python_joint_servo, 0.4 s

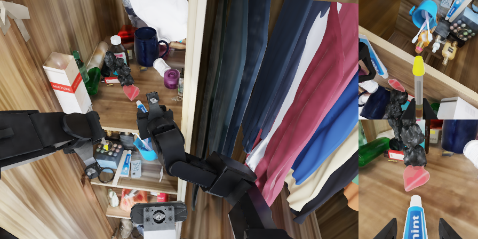R joints -54 5 56 -117 -5 -47 79, 460 40 433, 90 37 -22, 38 -93 -1, 39. L joints -4 -170 8 132 21 -1 7, 345 155 469, 59 -24 -77, -16 90 -40, 6. Camera -70 -10 983, 66 -6 -75, -6 -100 3
right.servo_j([-0.944, 0.093, 0.979, -2.050, -0.092, -0.822, 1.381])
right.gripper.move(0.039)
left.servo_j([-0.078, -2.972, 0.137, 2.299, 0.366, -0.023, 0.129])
left.gripper.move(0.006)

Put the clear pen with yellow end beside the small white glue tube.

right.servo_j([-0.893, 0.090, 1.041, -2.273, 0.007, -0.908, 1.406])
right.gripper.move(0.041)
left.gripper.move(0.002)
